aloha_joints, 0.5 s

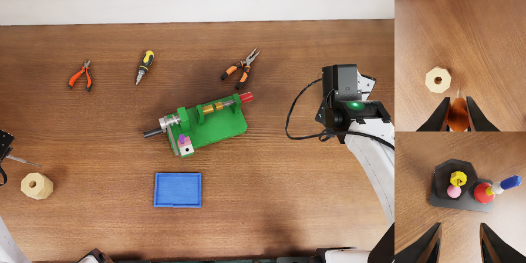R joints 1 88 64 -42 31 25, 353 -330 159, 36 -51 -78, -55 -79 26, 35. L joints 36 80 79 -65 -2 -25, 251 448 237, 30 28 -91, 86 -49 13, 14. Camera 39 34 883, 36 0 -93, -2 -100 -1
[0.636, 1.396, 1.377, -1.130, -0.043, -0.436, 0.15, 0.025, 1.530, 1.110, -0.735, 0.534, 0.430, 0.37]

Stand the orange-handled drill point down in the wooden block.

[0.617, 1.282, 1.244, -1.063, -0.186, -0.395, 0.00, 0.025, 1.530, 1.110, -0.735, 0.534, 0.430, 0.38]
